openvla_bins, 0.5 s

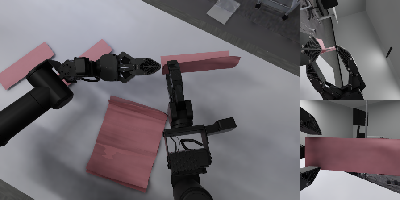R 59 -84 593, -13 -92 38, 2 38 93, 66. L 19 -94 595, 99 -2 -10, 3 100 9, 0. Camera 748, 0 -17 -98

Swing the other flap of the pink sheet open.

128 128 128 128 128 128 142 124 136 131 109 126 147 38
